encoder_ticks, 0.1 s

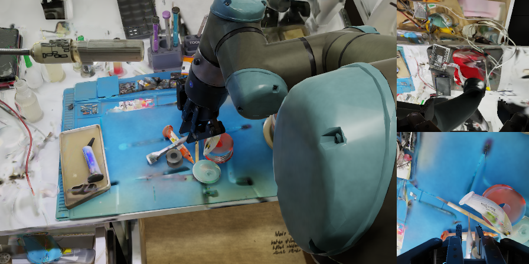R joints 96 -63 101 -132 -74 -106, 586 -31 42, 0 28 -96, -92 -37 -11, 21. L joints 110 -114 106 -110 -100 18, 371 522 416, 48 -1 -88, 1 100 -1, 87. Camera -7 -3 845, 59 -5 -80, -13 -99 -4
3136,1337,3202,548,1211,842,21,3294,747,3260,801,910,2252,87

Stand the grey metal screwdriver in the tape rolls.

3138,1343,3202,543,1211,844,19,3294,747,3260,801,910,2252,87
